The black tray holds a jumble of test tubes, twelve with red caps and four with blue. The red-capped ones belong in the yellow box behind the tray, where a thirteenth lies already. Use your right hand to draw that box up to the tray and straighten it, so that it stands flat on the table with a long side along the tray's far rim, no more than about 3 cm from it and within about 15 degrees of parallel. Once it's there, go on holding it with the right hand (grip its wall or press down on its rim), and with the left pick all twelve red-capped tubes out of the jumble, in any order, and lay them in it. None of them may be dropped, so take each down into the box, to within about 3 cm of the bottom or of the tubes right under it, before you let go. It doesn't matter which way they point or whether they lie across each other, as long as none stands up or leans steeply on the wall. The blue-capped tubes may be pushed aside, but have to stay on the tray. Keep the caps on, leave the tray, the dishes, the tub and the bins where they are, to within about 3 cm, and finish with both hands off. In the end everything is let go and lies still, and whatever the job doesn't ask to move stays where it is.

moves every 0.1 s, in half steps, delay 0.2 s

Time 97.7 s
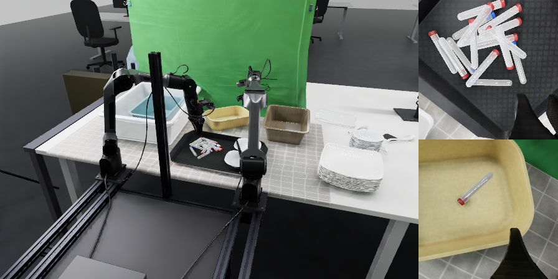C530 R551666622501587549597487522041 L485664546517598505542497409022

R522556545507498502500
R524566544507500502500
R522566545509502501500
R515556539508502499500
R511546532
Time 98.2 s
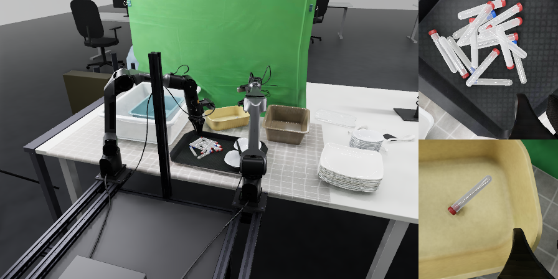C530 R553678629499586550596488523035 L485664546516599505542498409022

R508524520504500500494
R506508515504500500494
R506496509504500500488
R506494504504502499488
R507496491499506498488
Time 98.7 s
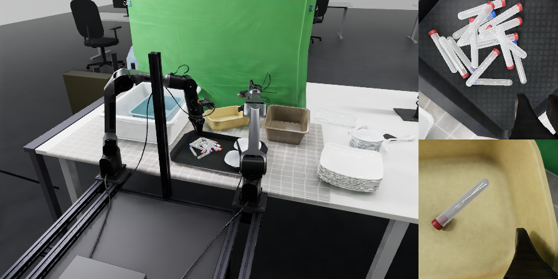C530 R553685633498586552596488523026 L485664546516599505542498409022

R505496481497512499489
R502494467496518500491
R498494458496524500493
R497494448494528500494
R494496440494530500495
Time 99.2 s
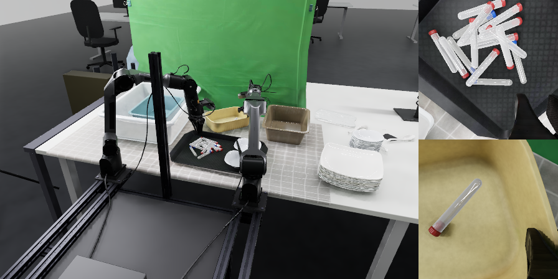C530 R553686628502587549598489516011 L485664546516599505542498409022

R489498433493532503495 L504508505500494496500
R487500430491532504504 L511518511502486493500
R486502426491534506500 L512526515501482491500
R484502422490534508500 L516530519502480488500
R482504421493534509500 L517530521502478488500
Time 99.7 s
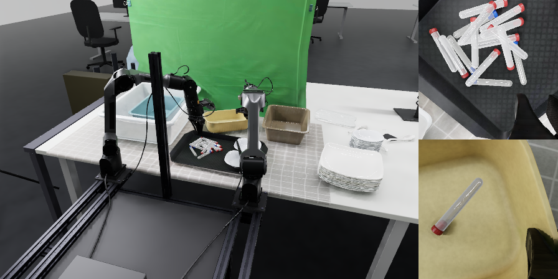C530 R551685614509590542599493493010 L486666546517598506547497412022

R481504424493534509500 L520530522504478488500
R480504428494532511500 L518530525504478488500
R479504431494530511500 L518530525504478488500
R479502437495528510500 L518530523504478488500
R481502441497526510500 L517530526502478488500
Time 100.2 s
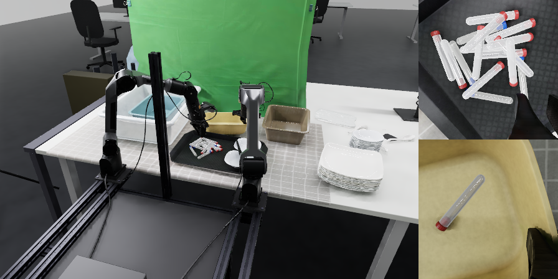C530 R546685600511593535595500469009 L489671549523597511558495419022

R483502453499522509504 L516530524501478487500
R486500460499518509500 L516530524503478486500
R492500475500510504500 L518538523503484490500
R495498487 L517544521502492495500
R497498493 L515544516
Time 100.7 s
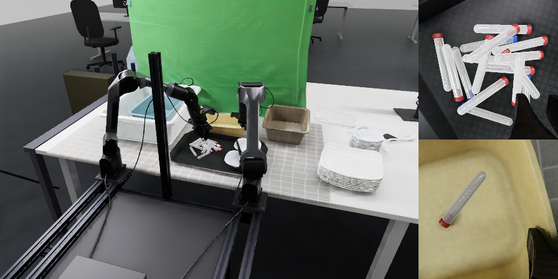C530 R543686591510594532590505456008 L492677553527595516569492428022

R498498494 L511538513
R498498494 L510530513
R498498494 L507526512
R499498496 L504522511
L504520511
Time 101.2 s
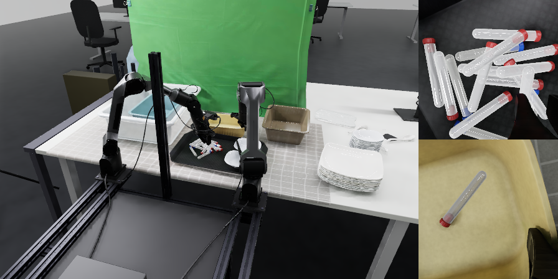C530 R543686590510594532589506455008 L495685554527595516569493428022

L504520511
L504520511
L502516510
L501508508
L499504509
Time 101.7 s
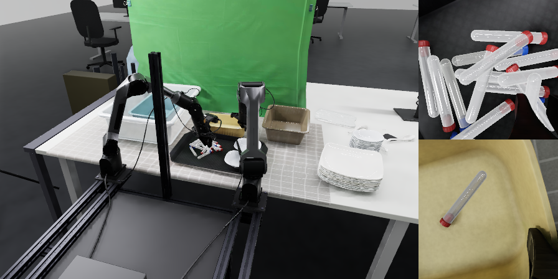C530 R543686590510594532589506454008 L496688555527595516569493428022

L498504507
L498502507
L498502507
L498502507
L500502504
hold
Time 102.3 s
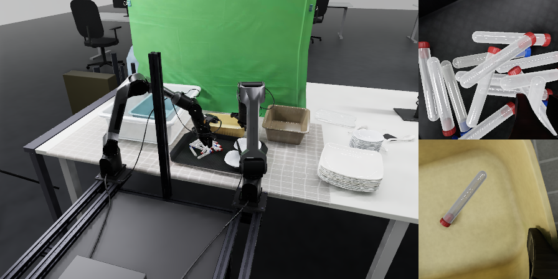C530 R543686590510594532589506454008 L496689555528595517569492428022

hold
hold
L500500500500500500485
L500500500500500500485
L497470499500504500493
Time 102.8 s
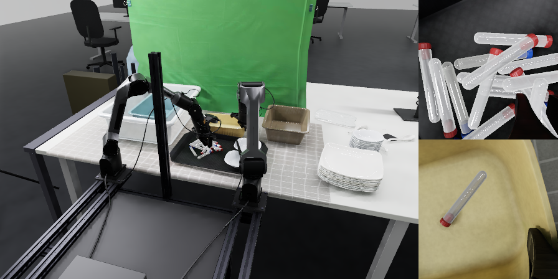C530 R543686590510594532589506454008 L496689556528595517569492428014

L495438498501510502500
L505406519504522505500
L520386539506532504500
L532388565505538507500
L536398576505540507500
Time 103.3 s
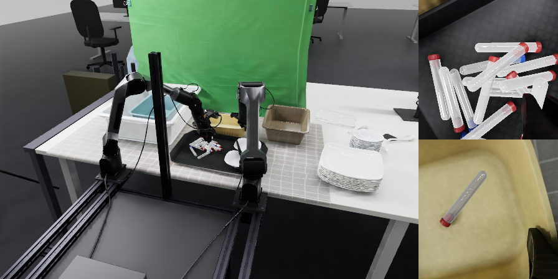C530 R543686590510594532589506455008 L497678559528595516562495422010

L522440549501528508500
L507476517498516507500
L499498496496506506500
L500500489496504501500
L503496490
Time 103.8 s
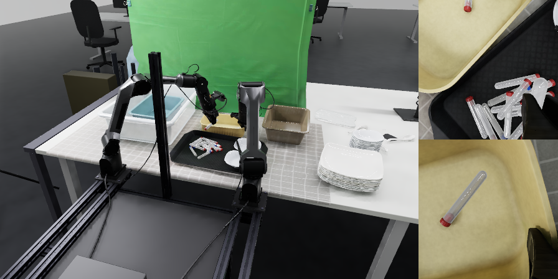C530 R543686590510594532589506455008 L502666570528595515549499413010

L503494490
L501494491
L500496496
L501496497
L501496497
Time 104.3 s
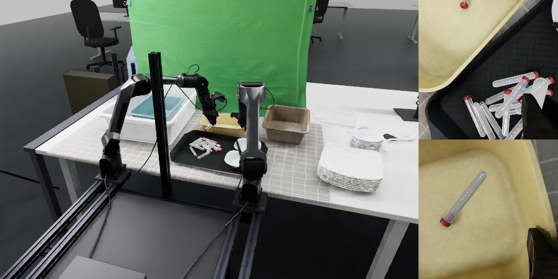C530 R543686590510594532589506455008 L502667570527595513548498413010

L501496497
L501496497
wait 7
L497502531501502502500
L492504561501506504500
L489510575500508504500
L483520586500510506500
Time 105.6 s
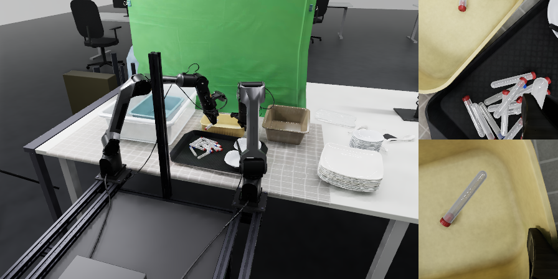C530 R543686590510594532589506455008 L503664572529595513546498411010

L483522588498510507500
L486520583500510506500
L486520583503510503500
L486522585504512500500
L489524580506510498500
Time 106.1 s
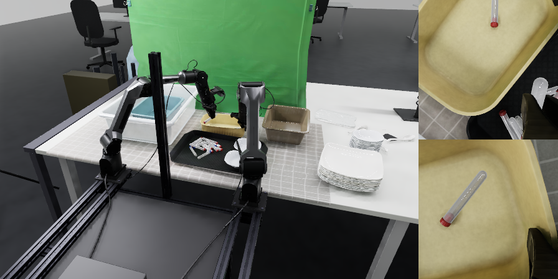C530 R543686590510594532589506455008 L501666589528595512540500408010

L492546568503512503500
L499568556500512506500
L502570542498510507500
L504582526495510510500
L506588515494510511500
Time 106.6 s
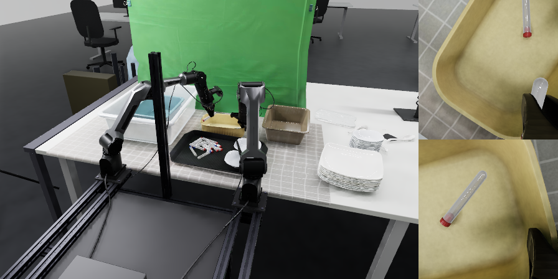C530 R543686590510594532589506455008 L501674602528595513532503405010

L504574511495508510500
L503566507497506508500
L503560507
L501542508499502503510
L501528508500500500510
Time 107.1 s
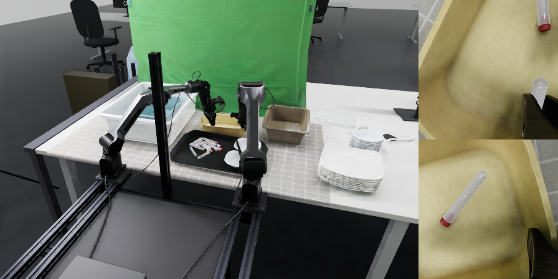C530 R543686590510594532589506455008 L502687603523597508527502404010

L493480505506506498507
L486440501510512494500
L475426480514522497507
L468428463515530500507
L462460446510530509500
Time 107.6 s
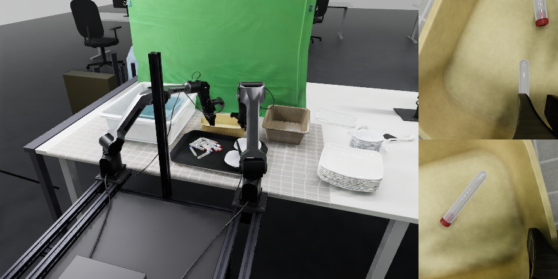C530 R543686590510594532589506455008 L500681602525596510521504402022

L463490433505528517500
L465506432501524519500
L462514431500522522500
L456514427500522522500
L456514427501522523500
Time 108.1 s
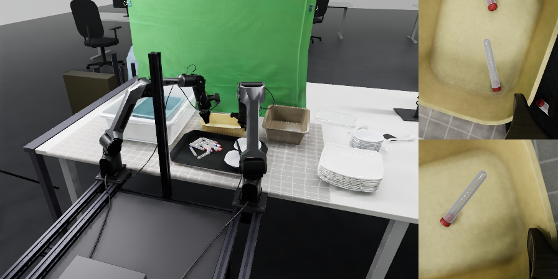C530 R543686590510594532589506455008 L493675589520598508502508400026

L455514423501522523500
L453514424499522524500
L454514426499522524500
L454522426499522524500
L454530426500522526500
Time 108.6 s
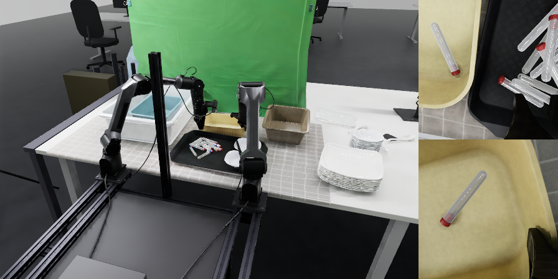C530 R543686590510594532589506455008 L486675573508600506485507401026

L453534430500522526500
L465526454499514520500
L475534480499508513500
L481542497498502512500
L484550502497502510500
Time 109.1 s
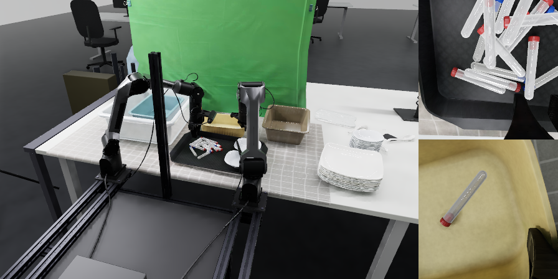C530 R543686590510594532589506455008 L480679560497600505472503404026

L486552503497502510500
L487548505499500509500
L490542506498500507500
L490538508498500507500
L490536508498500507500
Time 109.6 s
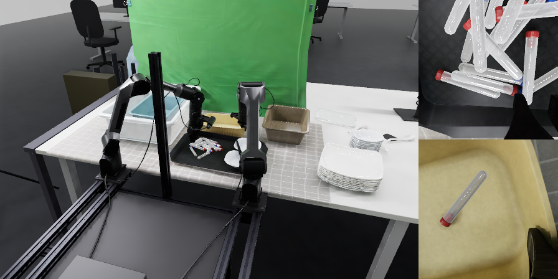C530 R543686590510594532589506455008 L478685560492600503472500404026

L490536506498500507500
L490534506
L491530506
L491524506
L490520506
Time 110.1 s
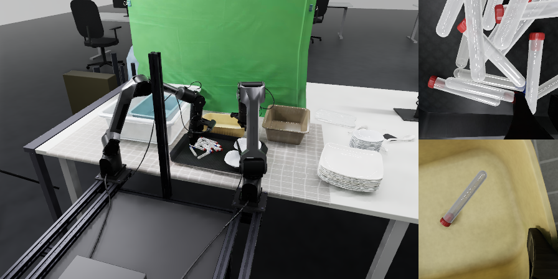C530 R543686590510594532589506455008 L478689559490599502472499404026

L490518506
L490518506
L491518506
L491514506
L495510504
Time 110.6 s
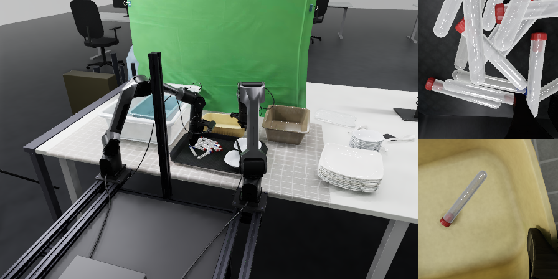C530 R543686590510594532589506455008 L478690560489599502472499404026

L497504503
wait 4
L500502500
L500506500
L500506500
L500502500
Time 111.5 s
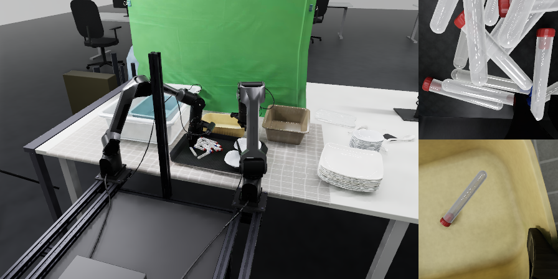C530 R543686590510594532589506455008 L477691560489599502472499404026

L500500500500500500481
L500498500500500500481
L502474499501500497491
L502450499502500493500
L510420498505500481500
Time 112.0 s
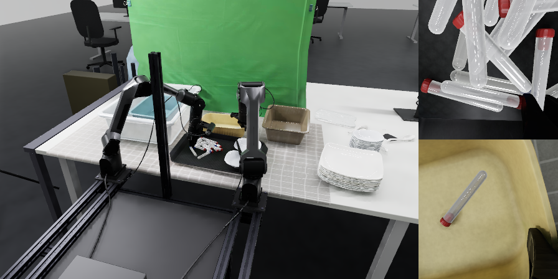C530 R543686590510594532589506455008 L477692560489599502472499404010

L520396496506500472500
L533390491506500467500
L543394483506500465500
L535426484503500475500
L521456487500500485500
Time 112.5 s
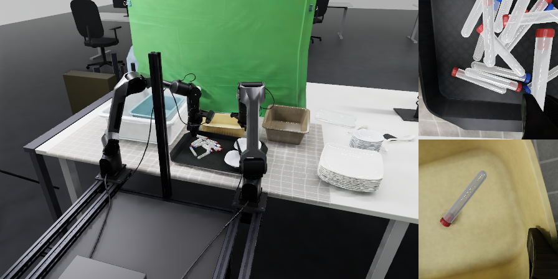C530 R543686590510594532589506455008 L481675561505600507472509404010

L511478489500500494500
L509484490
L509484490
L507486491
L506488493
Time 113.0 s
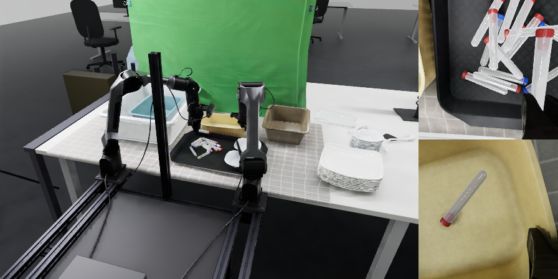C530 R543686590510594532589506455008 L483671560510599508472511405010

L504492494
L501496497
L499498498
hold
hold
